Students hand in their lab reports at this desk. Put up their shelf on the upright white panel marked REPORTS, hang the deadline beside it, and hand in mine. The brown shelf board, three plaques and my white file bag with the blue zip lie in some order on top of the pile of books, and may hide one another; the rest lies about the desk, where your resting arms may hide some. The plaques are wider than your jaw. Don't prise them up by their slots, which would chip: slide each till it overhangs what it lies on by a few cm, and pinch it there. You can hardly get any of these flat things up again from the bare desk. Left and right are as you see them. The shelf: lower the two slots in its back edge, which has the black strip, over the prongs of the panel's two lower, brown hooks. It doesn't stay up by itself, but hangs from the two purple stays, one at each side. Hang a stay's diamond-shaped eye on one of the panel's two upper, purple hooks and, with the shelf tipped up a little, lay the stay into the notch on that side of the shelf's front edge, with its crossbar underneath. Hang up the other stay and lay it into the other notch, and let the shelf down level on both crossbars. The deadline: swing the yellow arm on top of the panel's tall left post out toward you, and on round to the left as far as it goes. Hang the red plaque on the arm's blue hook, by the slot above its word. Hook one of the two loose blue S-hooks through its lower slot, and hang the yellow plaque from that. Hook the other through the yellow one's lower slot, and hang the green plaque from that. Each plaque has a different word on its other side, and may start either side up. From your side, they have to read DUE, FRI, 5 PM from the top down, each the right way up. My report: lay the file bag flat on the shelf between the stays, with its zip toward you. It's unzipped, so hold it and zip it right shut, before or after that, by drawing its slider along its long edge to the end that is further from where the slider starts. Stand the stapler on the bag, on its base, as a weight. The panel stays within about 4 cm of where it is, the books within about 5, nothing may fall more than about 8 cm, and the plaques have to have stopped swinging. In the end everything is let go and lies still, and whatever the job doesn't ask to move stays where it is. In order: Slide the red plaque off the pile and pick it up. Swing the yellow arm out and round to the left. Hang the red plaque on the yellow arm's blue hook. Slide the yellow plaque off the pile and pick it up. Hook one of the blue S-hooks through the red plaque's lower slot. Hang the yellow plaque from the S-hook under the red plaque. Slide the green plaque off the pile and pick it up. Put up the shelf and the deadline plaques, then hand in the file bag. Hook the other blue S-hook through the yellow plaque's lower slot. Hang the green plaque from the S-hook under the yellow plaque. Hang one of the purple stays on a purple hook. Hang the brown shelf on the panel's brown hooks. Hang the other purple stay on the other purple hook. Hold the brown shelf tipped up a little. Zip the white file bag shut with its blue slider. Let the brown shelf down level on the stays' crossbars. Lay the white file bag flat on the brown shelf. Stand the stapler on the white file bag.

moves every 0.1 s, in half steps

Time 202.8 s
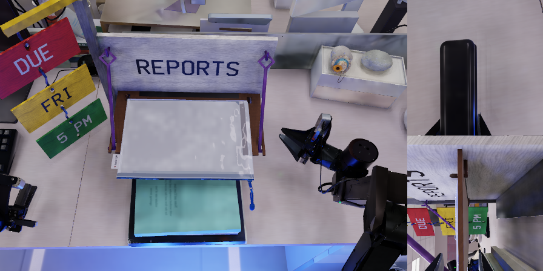C560 R557693362416503553503600499027 L395712316509585551598500481024

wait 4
L516470502506500501490
L532440503512500505490
L554414506515504506490
L564408503513504507490
L582410505512508505490
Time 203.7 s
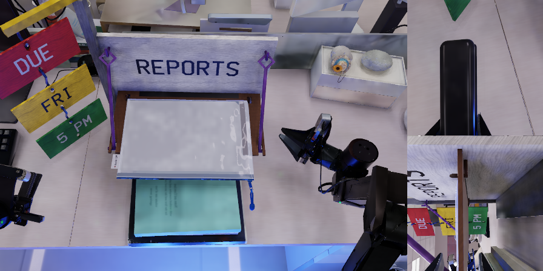C560 R557693362416503553503600499027 L406695318508579561597507478024

L593416510508510503490
L605428515504514498490
L609436518502516496490
L614448524498516496490
L615456530496514498490
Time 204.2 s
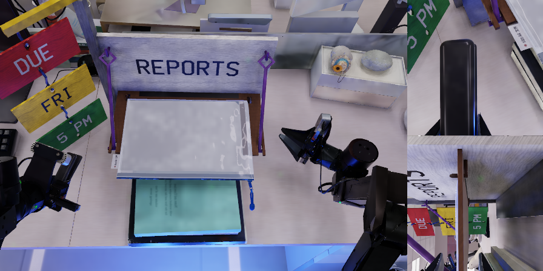C560 R557693362416503553503600499027 L433678322521576561592506462024

L616470541492510499490
L616478546490508501490
L615490556490506503490
L612496560490506503490
L610504564490502503490
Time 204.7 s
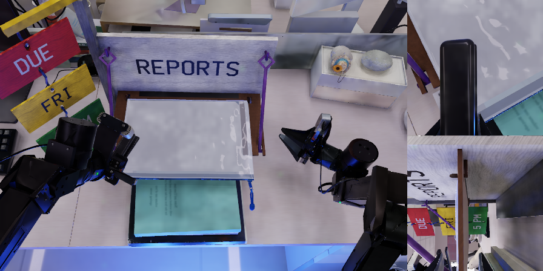C560 R557693362416503553503600499027 L463673334528581552587501451024

L608508566490500503490
L594512566491498505490
L578516563493496505490
L566522563497492506490
L560524565500490504490
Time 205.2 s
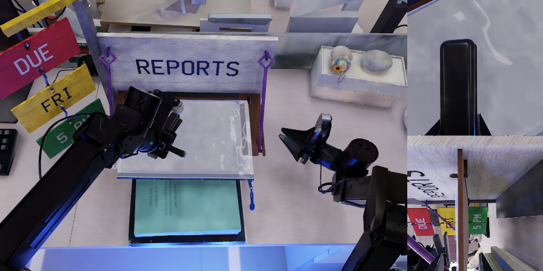C560 R557693362416503553503600499027 L486677349528584546587498451024

L555526568500488504490
L555526566500488504490
L539526552502490504490
L524524537501492506490
L508518521501494506490
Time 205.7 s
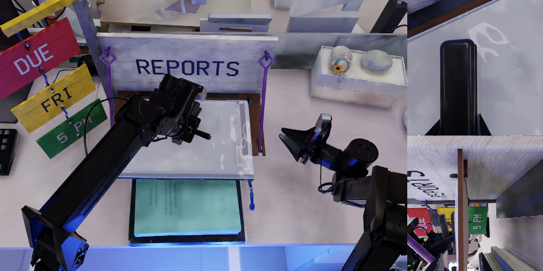C560 R557693362416503553503600499027 L497683361525585546589498455024

L499514514504496504490
L495516508504496504490
L497516508504496504490
L495506508506496503490
L495498508506498503490
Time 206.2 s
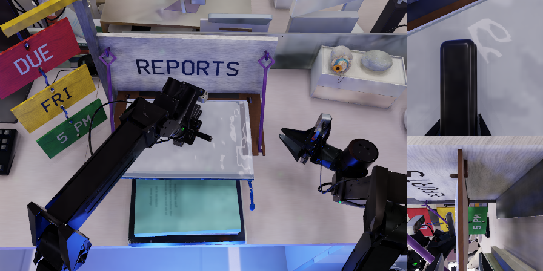C560 R557693362416503553503600499027 L497687361525585546590498456024

L495494506506498503490
L496494504504498502490
L496494504504498502490
L494494503504498504490
L496494504504498504490
L498494502
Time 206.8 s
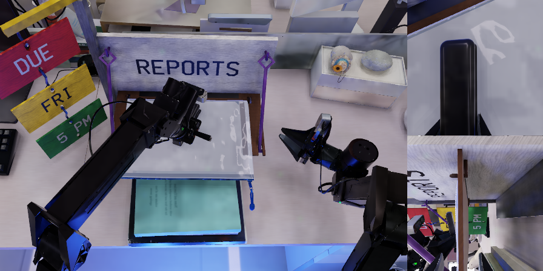C560 R557693362416503553503600499027 L497687362523585547590500457024

L500496502
hold
hold
hold
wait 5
L500504500
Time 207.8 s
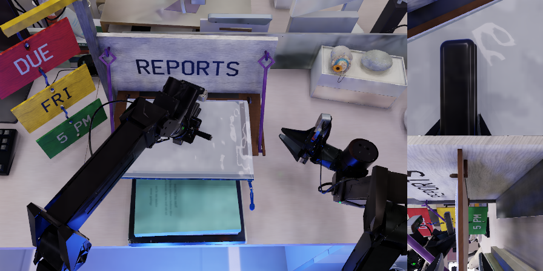C560 R557693362416503553503600499027 L497686362523585548590500457024

L500504500500500500529
L500504500500500500529
L500504500500500500524
L498506496498500500506
L498504496
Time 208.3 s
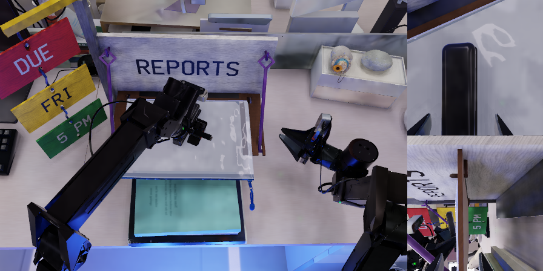C560 R557693362416503553503600499027 L497687362523585548590500457052

hold
hold
hold
hold
L494478485
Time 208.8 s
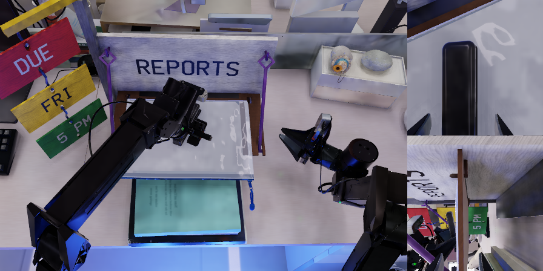C560 R557693362416503553503600499027 L497686362523585548590500457052

L487454470
L480438462
L478440457
L469452450
L460456443
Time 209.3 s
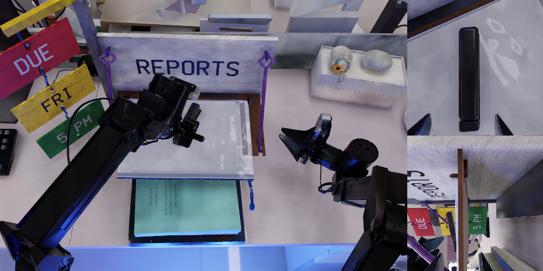C560 R557693362416503553503600499027 L491672353524584549590500456052

L441464433500498502500
L427470426
L415468425
L413464424504498500500
L421470427
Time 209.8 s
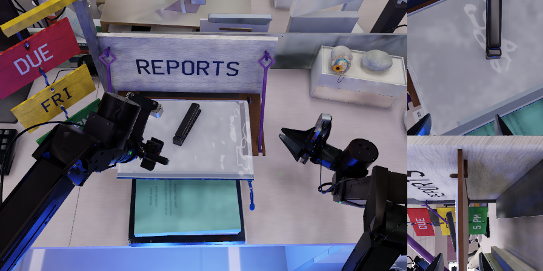C560 R557693362416503553503600499027 L473662335523583551591501459052

L429476432
L447488448
L462494460498500502500
L484502480
L495506493
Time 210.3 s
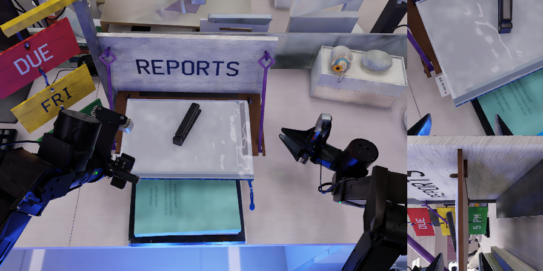C560 R557693362416503553503600499027 L463657325523582553591501459052

L500510500
L500510500
L500510500
L500508500
L502506500
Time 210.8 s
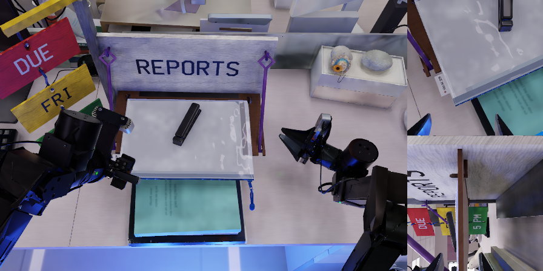C560 R557693362416503553503600499027 L463658325522582552591501459052

hold
hold
hold
hold
hold
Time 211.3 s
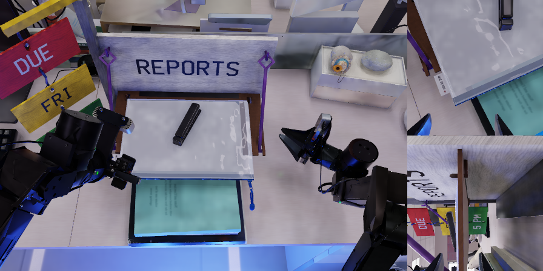C560 R557693362416503553503600499027 L463659325522583552591501459052

hold
hold
hold
hold
hold
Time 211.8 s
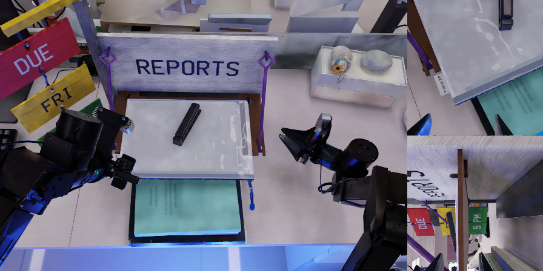C560 R557693362416503553503600499027 L463659325522583551591501459052

hold
hold
hold
hold
hold
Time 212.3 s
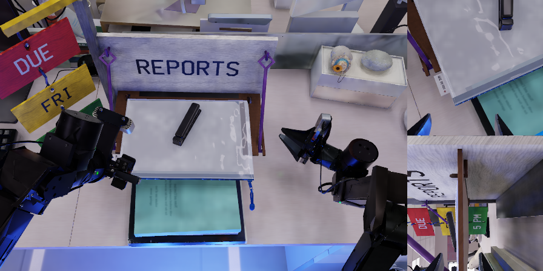C560 R557693362416503553503600499027 L463659325522583551591501459052

done
